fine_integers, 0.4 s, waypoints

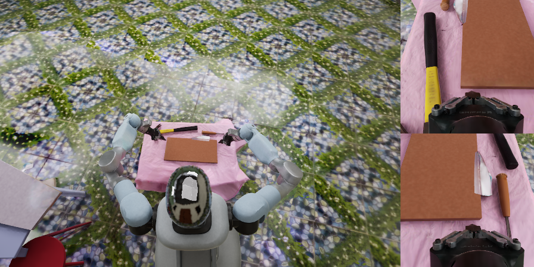R 555 -163 15, 17 52 -84, 99 -8 15, 0. L 582 226 13, -4 -57 -82, -100 7 0, 0. Camera -109 -38 1377, 48 1 -88, -1 -100 -1
55464,-16331,1496,-20005,-19274,-7314,0,58193,22567,1301,17935,-19311,5648,0

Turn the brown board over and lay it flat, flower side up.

55422,-15156,961,-19992,-19234,-7159,0,58125,21644,971,17950,-19357,5680,0
